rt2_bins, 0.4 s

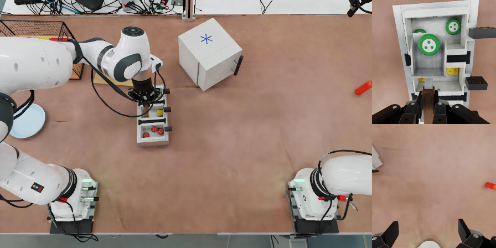R 474 -533 502, -4 0 -100, 7 -100 0, 89. L 334 202 151, -24 2 -97, 3 -100 -3, 19. Camera -90 27 1044, 34 0 -94, 0 -100 0

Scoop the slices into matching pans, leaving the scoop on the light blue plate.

0 128 128 128 128 128 128 0 130 125 122 125 156 128 255
